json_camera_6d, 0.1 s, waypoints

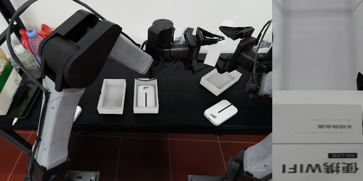R 270 -156 557, -51 -64 58, 3 66 75, 97. L 244 -122 533, 100 -4 -2, -4 -65 -76, 86. Camera 519, -4 -65 -76
{"right": {"position": [0.270, -0.156, 0.557], "rotation": [0.860, -0.400, 0.316, 0.031, 0.660, 0.751], "gripper": 0.097}, "left": {"position": [0.244, -0.122, 0.533], "rotation": [-0.014, -0.761, 0.648, -0.039, -0.647, -0.761], "gripper": 0.086}}

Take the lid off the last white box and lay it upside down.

{"right": {"position": [0.274, -0.154, 0.556], "rotation": [0.863, -0.391, 0.320, 0.024, 0.663, 0.748], "gripper": 0.098}, "left": {"position": [0.240, -0.126, 0.539], "rotation": [-0.015, -0.758, 0.652, -0.035, -0.651, -0.758], "gripper": 0.079}}
